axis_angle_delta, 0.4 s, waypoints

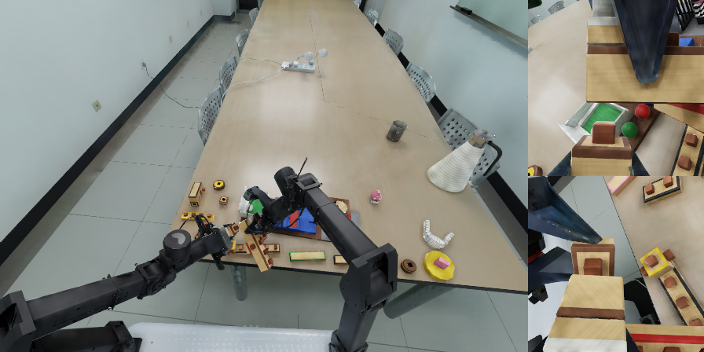R 290 -35 191, -17 72 -67, 71 -38 -59, 31. L 293 32 171, 67 -69 -25, -68 -46 -57, 31. Camera -64 -69 820, 67 0 -74, 2 -100 2

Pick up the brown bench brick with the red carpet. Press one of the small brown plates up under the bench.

right position: 0.1 0.4 0.4; rotation: 0.93 -0.22 0.29 1.7; gripper: 0.0
left position: 0.0 -0.1 0.4; rotation: -0.83 -0.48 -0.30 0.8; gripper: 0.0
